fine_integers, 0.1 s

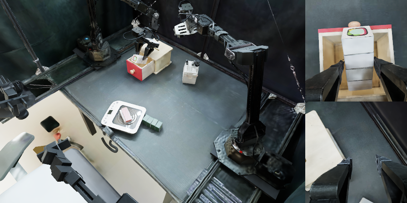R 300 91 192, 32 60 -73, 88 -47 1, 31. L 80 192 117, -56 1 -83, -1 100 3, 37. Camera -522 -440 794, 47 42 -77, 68 -74 1
30007,9070,19211,-22388,-13531,-8937,3118,7992,19232,11687,298,-25523,-296,3727

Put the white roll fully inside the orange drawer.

30007,9071,19210,-22402,-13533,-8913,3112,8902,19123,11186,174,-25635,-189,2752
